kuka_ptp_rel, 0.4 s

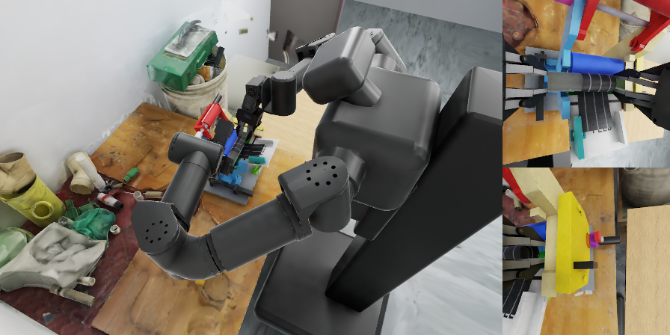R joints -46 -47 69 -137 -159 -79 -71, 355 -124 167, 15 23 -96, -99 0 -15, 20. L joints -78 47 -91 -124 61 57 -13, 344 34 163, 3 -46 -88, -100 -8 1, 21. Camera -1 540 1028, 25 -52 -82, -90 -44 0

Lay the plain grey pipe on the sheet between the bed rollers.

R: PTP_REL {A1 -0.72, A2 -0.40, A3 0.02, A4 -0.92, A5 0.03, A6 -0.70, A7 -0.92}
R: GRIP(18.9)
L: PTP_REL {A1 0.42, A2 -2.54, A3 0.72, A4 1.34, A5 1.30, A6 0.94, A7 1.51}
L: GRIP(20.1)
